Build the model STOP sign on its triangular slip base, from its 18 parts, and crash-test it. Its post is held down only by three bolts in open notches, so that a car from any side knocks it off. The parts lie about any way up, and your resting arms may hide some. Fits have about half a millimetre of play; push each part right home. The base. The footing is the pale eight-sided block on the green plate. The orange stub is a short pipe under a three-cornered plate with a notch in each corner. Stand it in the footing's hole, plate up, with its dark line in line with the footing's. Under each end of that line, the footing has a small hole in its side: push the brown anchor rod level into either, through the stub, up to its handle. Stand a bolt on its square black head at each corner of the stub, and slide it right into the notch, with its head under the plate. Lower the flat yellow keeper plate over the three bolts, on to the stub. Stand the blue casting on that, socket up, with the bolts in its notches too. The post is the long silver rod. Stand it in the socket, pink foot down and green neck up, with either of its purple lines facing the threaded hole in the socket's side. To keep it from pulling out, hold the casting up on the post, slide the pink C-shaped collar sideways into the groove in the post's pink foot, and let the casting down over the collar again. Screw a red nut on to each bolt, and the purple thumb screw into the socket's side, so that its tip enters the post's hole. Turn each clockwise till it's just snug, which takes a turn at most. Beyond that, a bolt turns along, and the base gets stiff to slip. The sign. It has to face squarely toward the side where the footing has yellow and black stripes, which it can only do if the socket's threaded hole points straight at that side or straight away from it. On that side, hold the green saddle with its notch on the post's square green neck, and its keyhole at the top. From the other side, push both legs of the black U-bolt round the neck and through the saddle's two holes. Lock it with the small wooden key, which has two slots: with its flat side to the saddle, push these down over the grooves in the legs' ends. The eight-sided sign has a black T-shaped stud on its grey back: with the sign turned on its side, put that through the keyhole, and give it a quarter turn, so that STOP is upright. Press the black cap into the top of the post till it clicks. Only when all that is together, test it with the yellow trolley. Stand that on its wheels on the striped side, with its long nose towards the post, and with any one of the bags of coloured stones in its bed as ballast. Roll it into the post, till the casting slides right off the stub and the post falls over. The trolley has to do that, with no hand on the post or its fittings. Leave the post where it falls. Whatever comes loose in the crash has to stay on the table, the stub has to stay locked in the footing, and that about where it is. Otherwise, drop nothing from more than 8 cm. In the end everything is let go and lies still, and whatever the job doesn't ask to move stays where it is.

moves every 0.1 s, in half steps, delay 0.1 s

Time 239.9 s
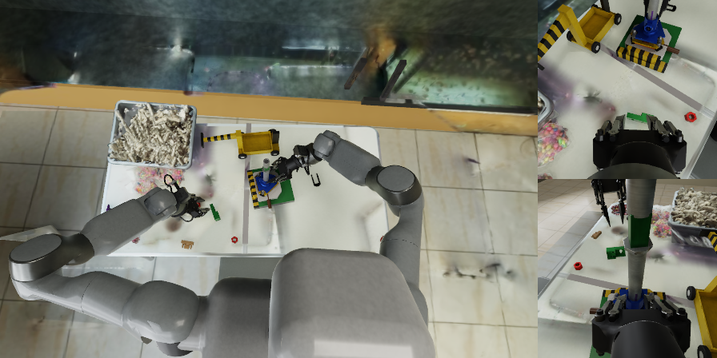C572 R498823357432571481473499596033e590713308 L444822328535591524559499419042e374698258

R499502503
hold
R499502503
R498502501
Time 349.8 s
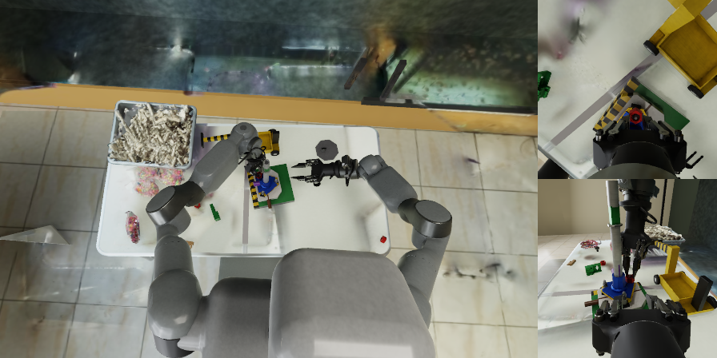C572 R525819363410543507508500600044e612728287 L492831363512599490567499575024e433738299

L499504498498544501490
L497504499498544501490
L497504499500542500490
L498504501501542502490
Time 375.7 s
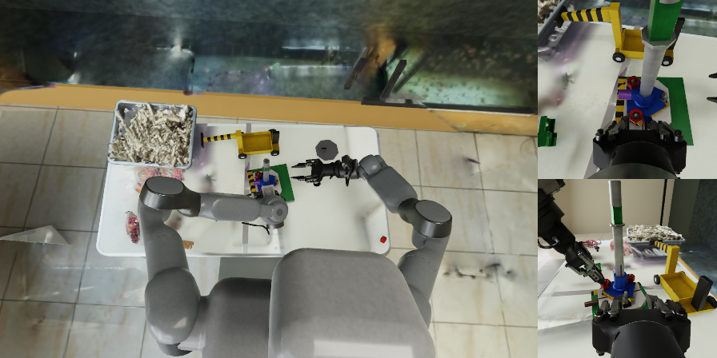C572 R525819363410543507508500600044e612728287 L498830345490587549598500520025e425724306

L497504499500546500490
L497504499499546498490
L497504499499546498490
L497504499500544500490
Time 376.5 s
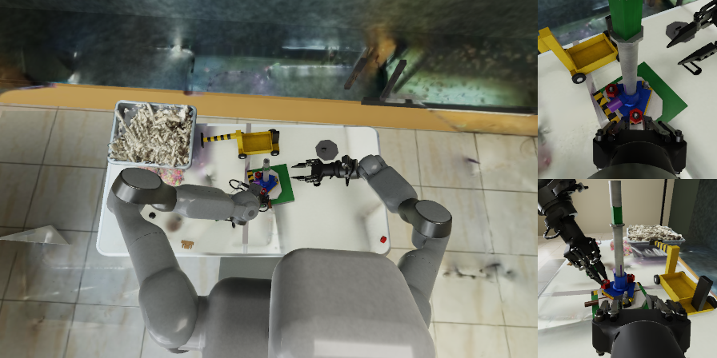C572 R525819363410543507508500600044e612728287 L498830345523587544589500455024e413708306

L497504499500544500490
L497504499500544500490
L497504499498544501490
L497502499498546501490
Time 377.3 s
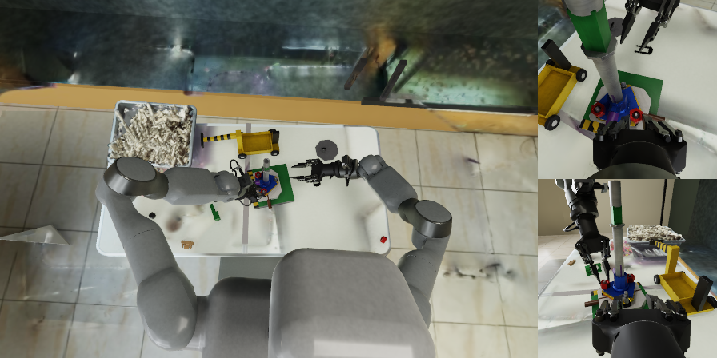C572 R525819363410543507508500600044e612728287 L498831345545587520542499409024e413697309

L496504500500526500490
L496504500501506502490
L496502497
L496502497
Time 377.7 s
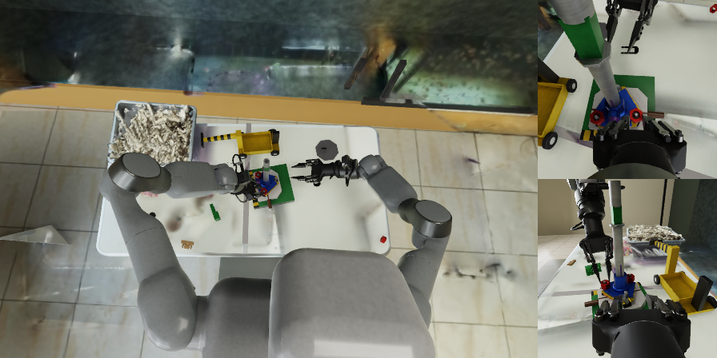C572 R525819363410543507508500600044e612728287 L498831345548587513527499404024e416695311

L495502498
L495504498
L497502499
L497502499
L497502499
L497502499
hold
L497502499498500501514
L497502499498500501507
L497502499500500500505
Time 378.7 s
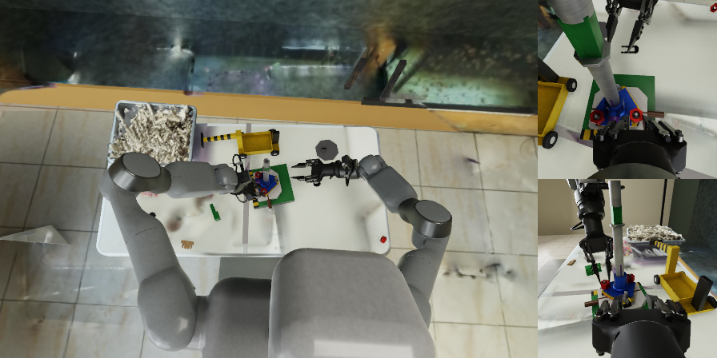C572 R525819363410543507508500600044e612728287 L498831345547587513528499404028e416695311

L508496503
L505496502
L505496502
L503488501
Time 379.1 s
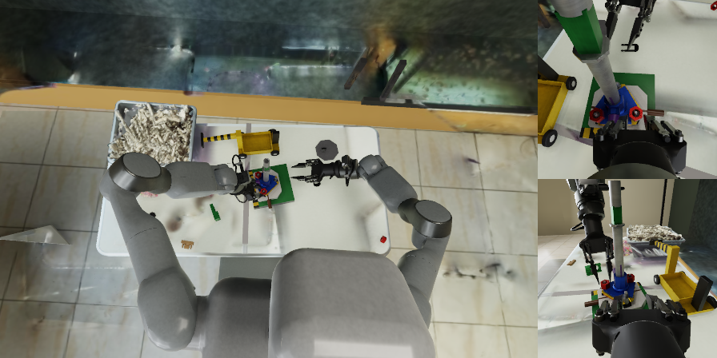C572 R525819363410543507508500600044e612728287 L498831345547587513528499404031e416695311

L501480502
L502478504
L501482502
L502488499500476500506
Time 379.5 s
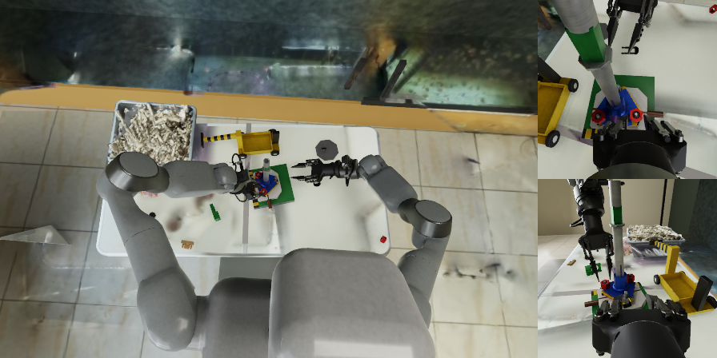C572 R525819363410543507508500600044e612728287 L498828345547587513528499404031e414694310

L500494500500452500506
L507500487499446498505
L507500487499446498500
L507498487499446498500
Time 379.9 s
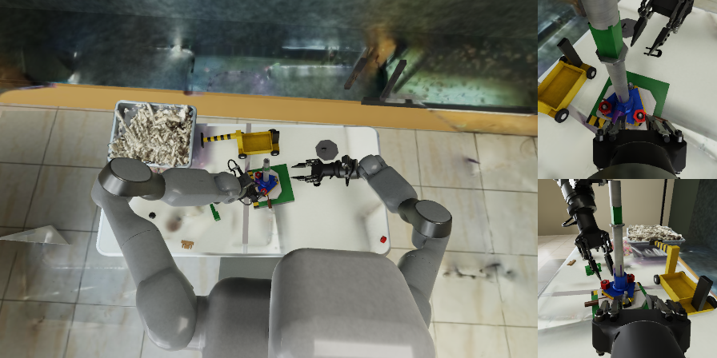C572 R525819363410543507508500600044e612728287 L497827347539587529558501419036e411697307

L508498489498446496500
L509500491498446496500
L505500493499446498500
L510500493499446498500
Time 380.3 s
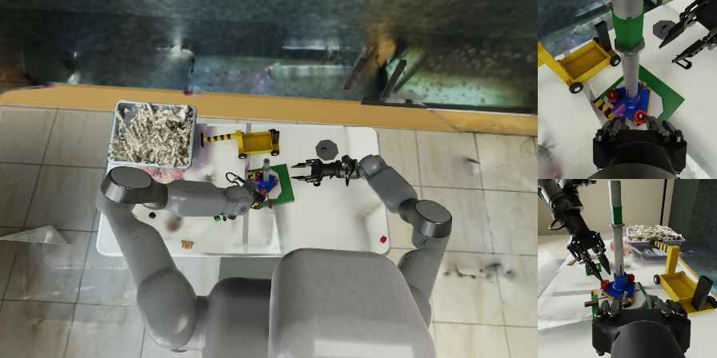C572 R525819363410543507508500600044e612728287 L496827346525587542586500449037e410705305

L512500492499446498500
L511500494499470498500
L509500495499494498500
hold
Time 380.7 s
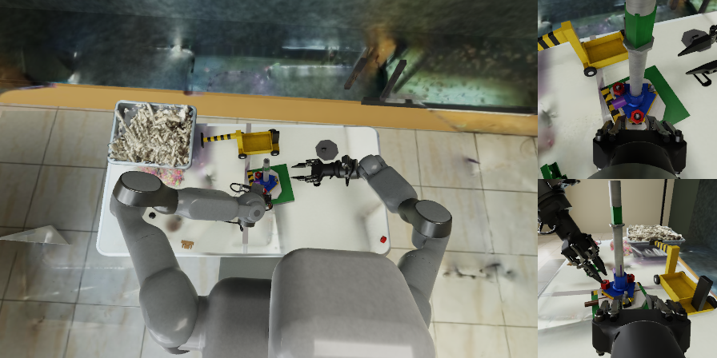C572 R525819363410543507508500600044e612728287 L497827345513587547597499475037e414713305

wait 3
L503506501500508500500
L507510501501518502500
L498514501501512502500
L498516501
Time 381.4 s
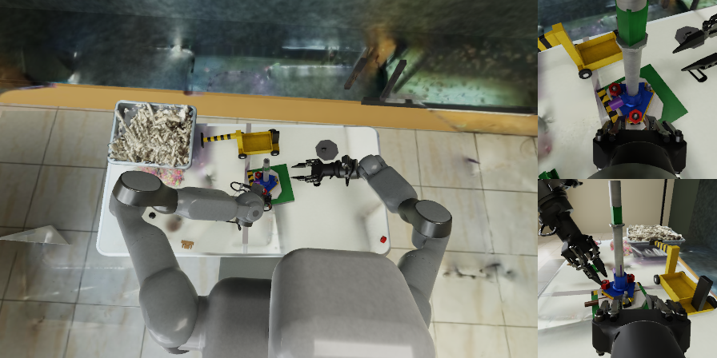C572 R525819363410543507508500600044e612728287 L498829345516587547595499468037e414712305

L500512500
L501510497
L502504499500500500463
L501504497500500500463
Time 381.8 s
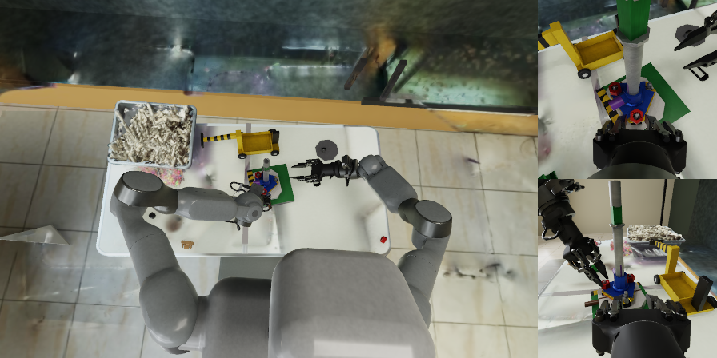C572 R525819363410543507508500600044e612728287 L498830345516587547595500468031e414713305

L502502499500500500475
L501502497500500500477
L501502497500500500477
L501502497500500500477
L501504497500520500490
L501506497498538501490
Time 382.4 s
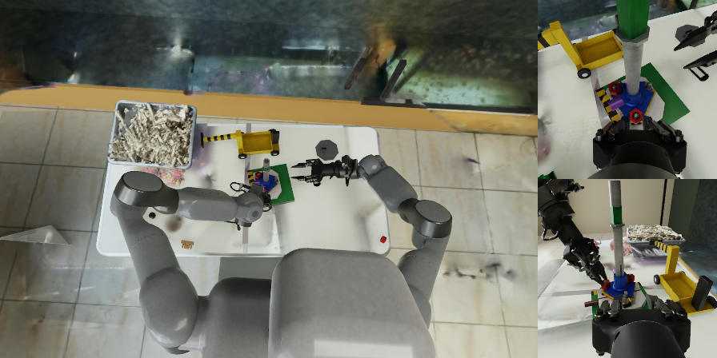C572 R525819363410543507508500600044e612728287 L498830345518587547594500465024e414712305

L497504499498542501490
L497504499498542501490
L497504499498544501490
L497504499500544500490
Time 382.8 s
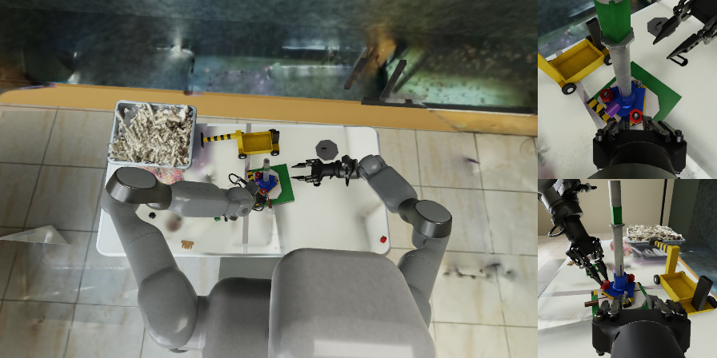C572 R525819363410543507508500600044e612728287 L498831345530587539579500438024e411706306

L497504499500542500490
L496504500498542501490
L496504500498544501490
L496506502498544501490
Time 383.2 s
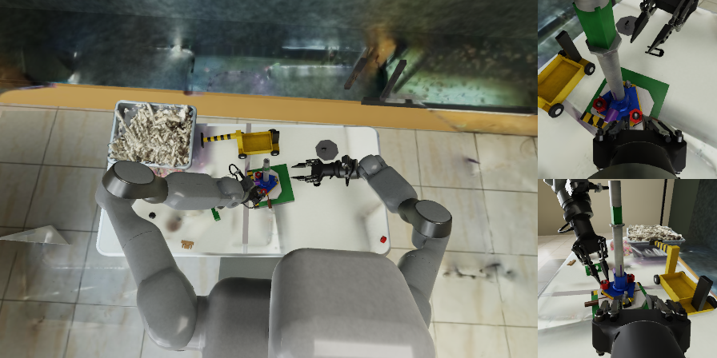C572 R525819363410543507508500600044e612728287 L498831345541587527555499417024e412700308

L496506502498542501490
L497506504501542502490
L497504504501524502490
L497504506501506502490
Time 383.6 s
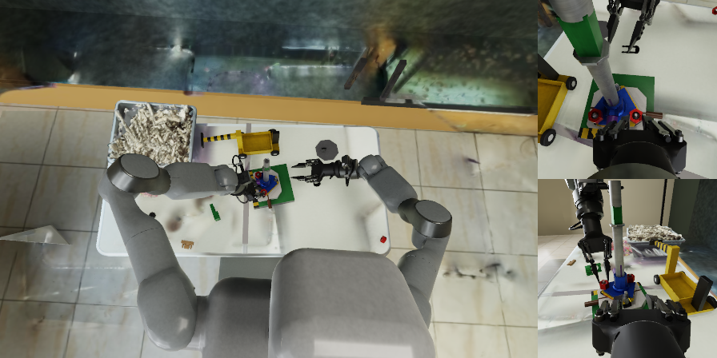C572 R525819363410543507508500600044e612728287 L498831345547587512529498404024e415696310

L497504504e496508497
L497504504e496508497
L497504504
L497504504
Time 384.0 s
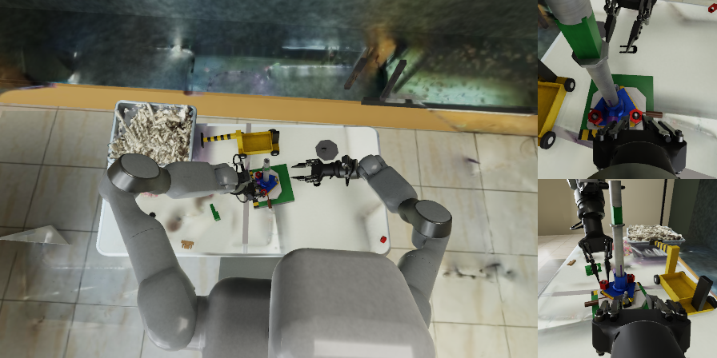C572 R525819363410543507508500600044e612728287 L498831345547587512527498404024e415696310

L497504504
L497504504
L497504504503500501514
L497504504503500501507
L497504504501500502506
hold
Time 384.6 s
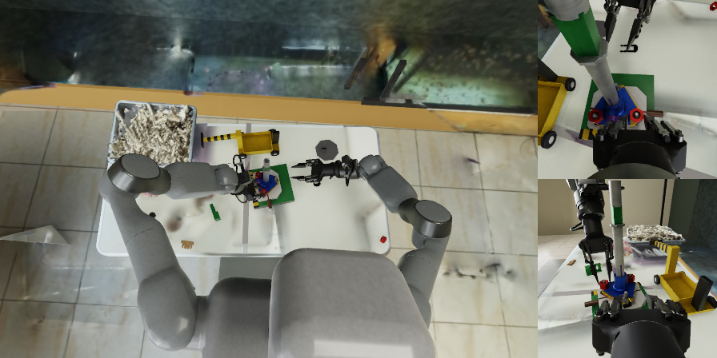C572 R525819363410543507508500600044e612728287 L498831345547588512527499404031e415696310

hold
hold
L501490502
L501482502
L500480500
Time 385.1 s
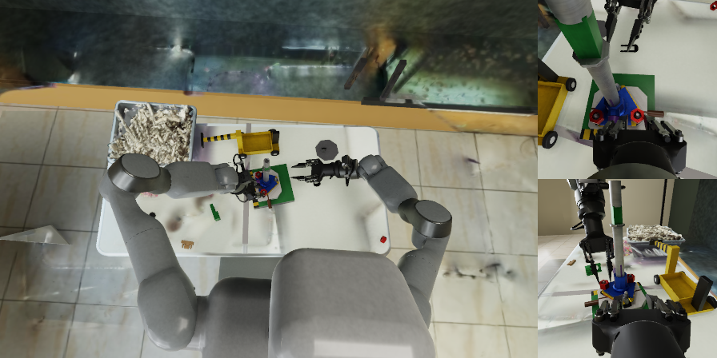C572 R525819363410543507508500600044e612728287 L498830345546588512527499404031e415695311

L500482500
L499488498
L501496497
hold
